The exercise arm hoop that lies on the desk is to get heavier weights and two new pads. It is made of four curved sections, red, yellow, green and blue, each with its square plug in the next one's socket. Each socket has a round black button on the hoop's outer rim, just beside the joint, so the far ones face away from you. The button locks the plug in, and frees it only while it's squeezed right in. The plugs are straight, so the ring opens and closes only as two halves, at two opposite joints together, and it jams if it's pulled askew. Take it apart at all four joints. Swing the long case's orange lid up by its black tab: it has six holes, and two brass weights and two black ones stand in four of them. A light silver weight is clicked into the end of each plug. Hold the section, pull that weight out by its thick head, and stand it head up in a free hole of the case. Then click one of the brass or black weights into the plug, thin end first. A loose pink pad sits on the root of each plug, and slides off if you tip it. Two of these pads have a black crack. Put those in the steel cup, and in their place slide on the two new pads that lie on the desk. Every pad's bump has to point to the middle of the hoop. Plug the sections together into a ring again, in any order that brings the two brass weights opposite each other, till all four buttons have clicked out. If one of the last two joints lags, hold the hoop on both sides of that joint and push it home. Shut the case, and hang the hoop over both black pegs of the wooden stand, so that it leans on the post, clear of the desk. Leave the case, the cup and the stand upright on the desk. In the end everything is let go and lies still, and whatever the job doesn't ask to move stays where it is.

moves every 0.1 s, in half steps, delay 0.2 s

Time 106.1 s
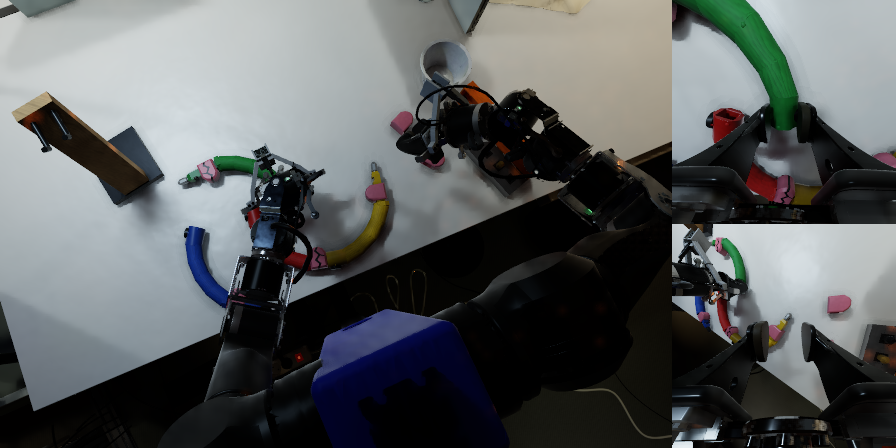C580 R535693318436576512561541567039e599639272 L478725301488597523588500547030e475663237

L500474500
L500450500
L496448508509512508490
L488460513514522517490
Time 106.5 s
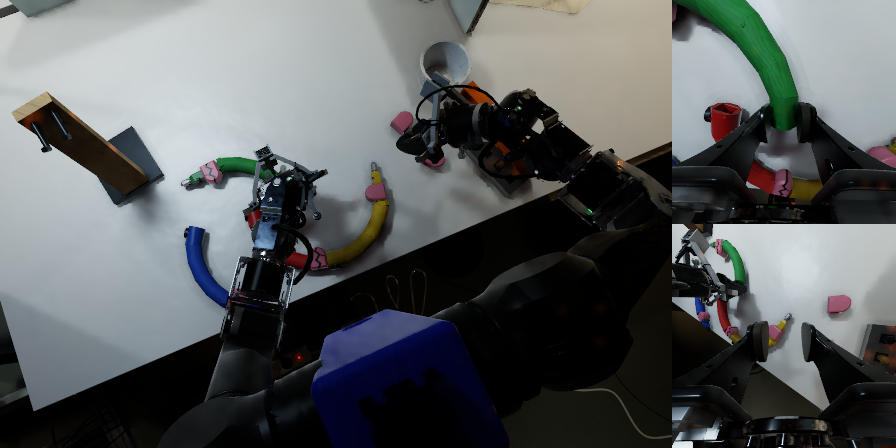C580 R535693318436576512561541567039e599639272 L479724300489597521588500547030e475663237

L492478512518540527490
L497488515523552533490e492508472
L500492513524558535490e489508468
L505496509523558533490
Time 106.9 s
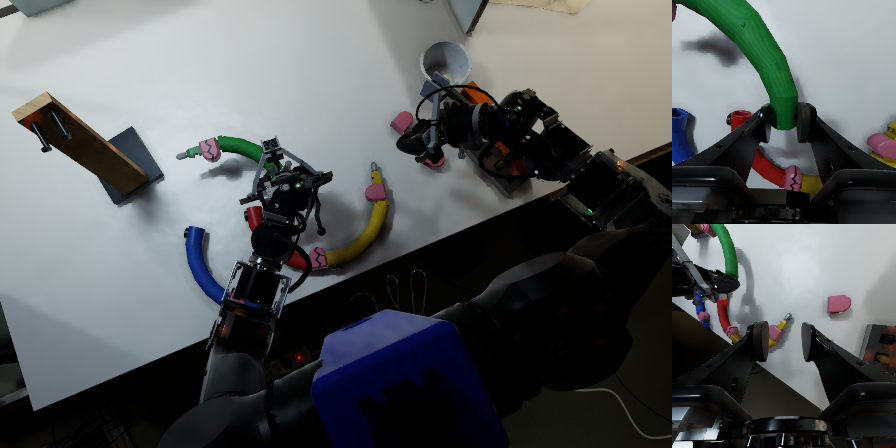C580 R535693318436576512561541567039e599639272 L479715303483592534596508528030e471664234

L502496509523560536490
L499494511524560537490
L499492514525560536490
L498492513525558536490
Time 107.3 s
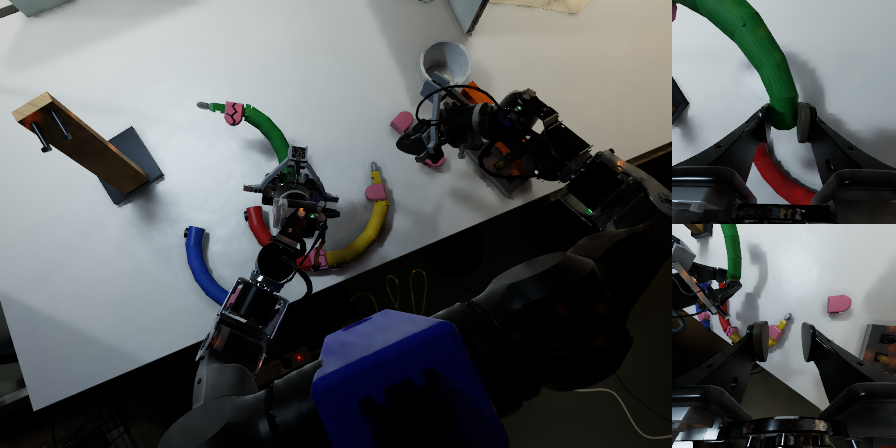C580 R535693318436576512561541567039e599639272 L481714306482580557595529489030e467665229

L494488515527558538490
L494488518525558539490
L494490518524558537490
L493488519525558536490
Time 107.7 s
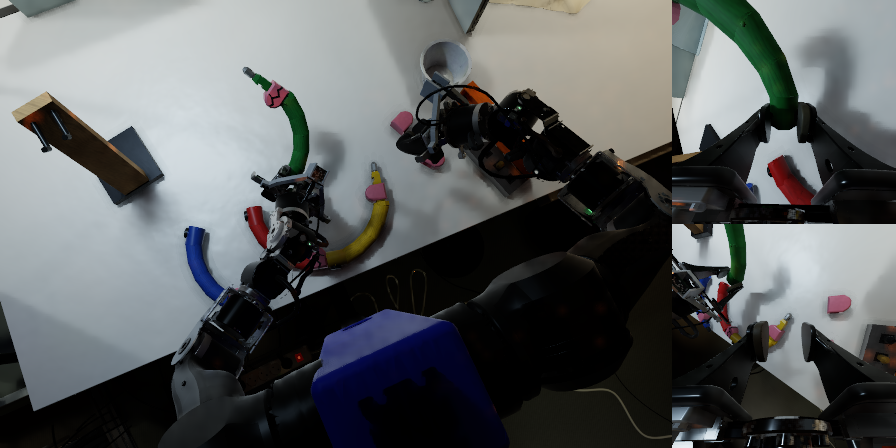C580 R535693318436576512561541567039e599639272 L484713308493565576574555460030e460663227

L491488521527558538490
L490488519525558539490e477486507
L493488519525558539490e482490507
L491490521526552533490
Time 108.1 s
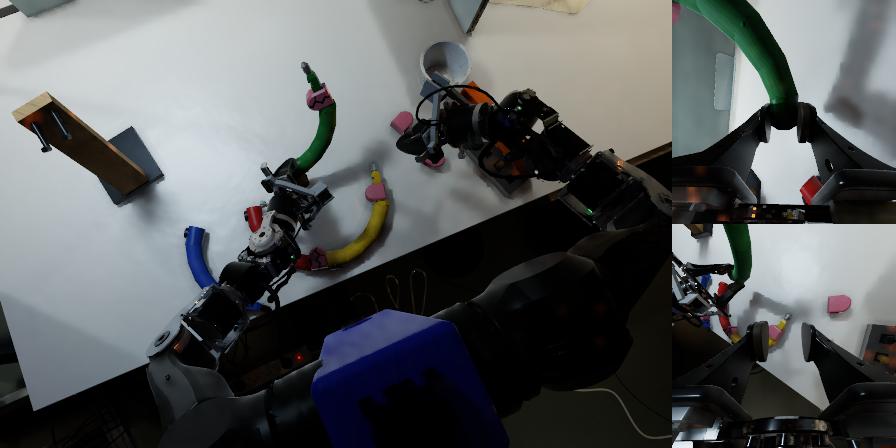C580 R535693318436576512561541567039e599639272 L486712311514551585535577447030e453660229

L493490519526554533490
L491484523527556535490
L492482525528558536490e494484536
L494482526528558536490e504486539
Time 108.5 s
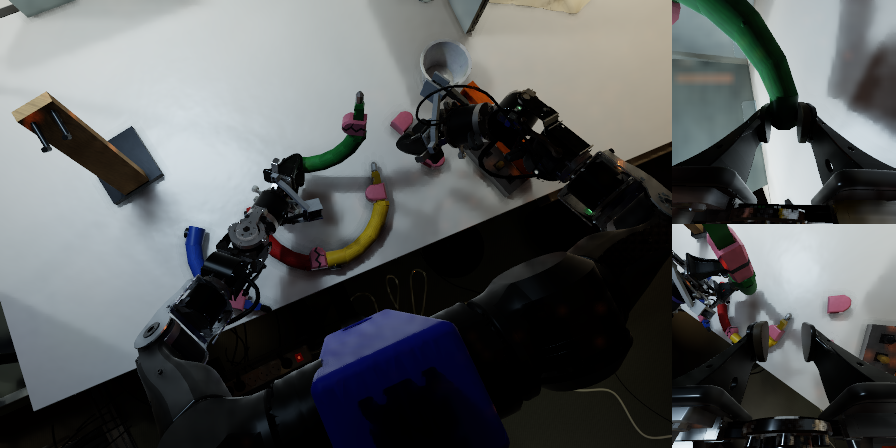C580 R535693318436576512561541567039e599639272 L487712312539544581494589455030e450657232

L495482528526546528490
L500480528525544526490
L501484523518532519490
L501484520513522512490
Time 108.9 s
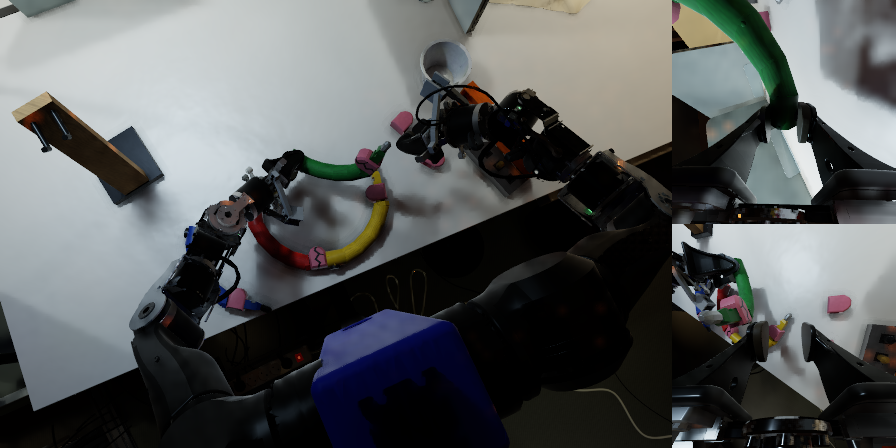C580 R535693318436576512561541567039e599639272 L487711314559543569459589480030e450654239

L502486514508512506490e512502508
L500488513506504500490e510506499
L499488511503494495490
L503496503
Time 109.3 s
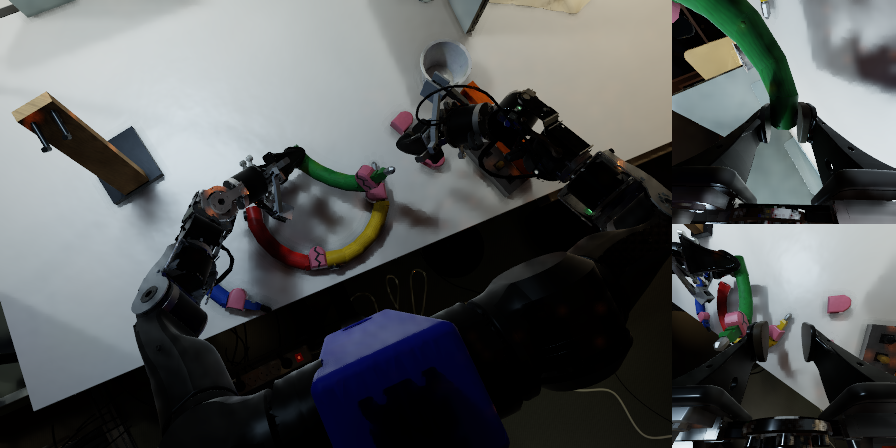C580 R535693318436576512561541567039e599639272 L487710316565545561448585492030e451652243

L501496502
L500494503
L500496503
L500496503
